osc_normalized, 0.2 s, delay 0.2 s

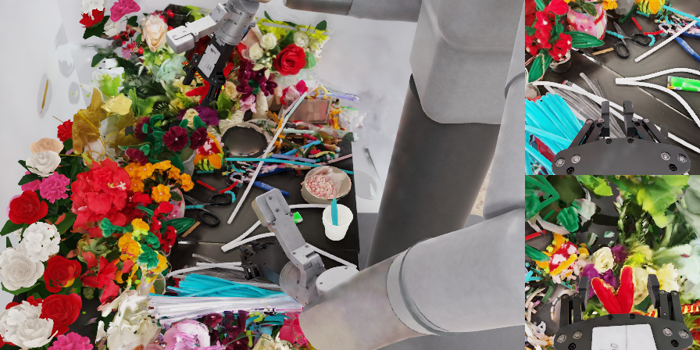R 463 -207 161, 47 15 -87, 63 -75 21, 62. L 325 187 131, 53 -69 -49, -80 -60 0, 15. Camera 284 760 903, 3 -70 -72, -100 -5 1

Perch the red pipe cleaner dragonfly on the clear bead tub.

[-0.001, -0.002, 0.000, 0.002, -0.008, 0.004, 0.06, 0.000, 0.000, 0.000, 0.000, 0.000, 0.000, 0.60]
